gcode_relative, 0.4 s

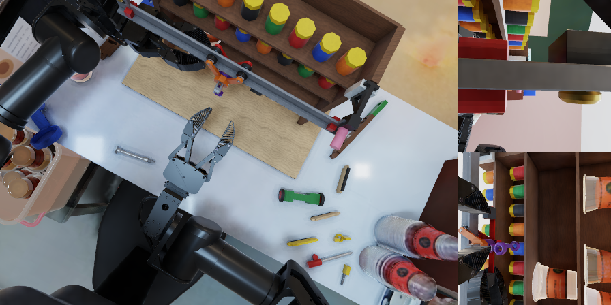R 424 -21 251, 98 -5 19, 5 100 1, 43. L 508 63 298, 2 -97 25, -100 -2 -1, 27. Camera 303 -47 840, 12 -4 -99, 47 -88 9

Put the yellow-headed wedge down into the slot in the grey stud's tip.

T1 G91 G1 X0.9 Y-46.7 Z-31.9 A0.1 B7.8 C-1.8 S43.5
T2 G91 G1 X0.0 Y0.0 Z0.0 A0.0 B0.0 C0.0 S0.0
